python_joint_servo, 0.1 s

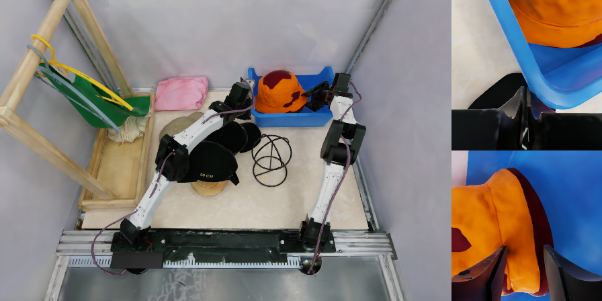R joints -16 141 121 -26 -26 49, 620 -384 95, 72 25 -65, -50 -45 -73, 44. L joints -40 148 139 -28 -3 -18, 526 -116 114, 66 -45 -61, -42 -89 20, 0. Camera -166 -38 983, 50 2 -87, 1 -100 -2
right.servo_j([-0.277, 2.468, 2.112, -0.447, -0.446, 0.862])
right.gripper.move(0.044)
left.servo_j([-0.694, 2.590, 2.432, -0.494, -0.059, -0.309])
left.gripper.move(0.000)

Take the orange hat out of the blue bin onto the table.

right.servo_j([-0.262, 2.452, 2.104, -0.423, -0.485, 0.913])
right.gripper.move(0.045)
